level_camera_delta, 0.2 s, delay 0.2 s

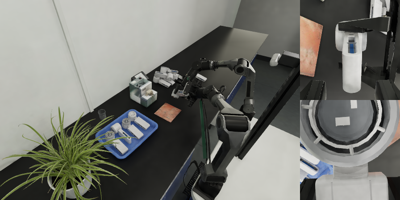R 201 695 890, -50 79 -36, 85 52 -6, 44. L 239 625 808, -30 59 75, 42 -63 66, 40. Camera 842, 0 64 77, 100 0 0

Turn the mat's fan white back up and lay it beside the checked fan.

R500500500500500500456 L489518535501500501499
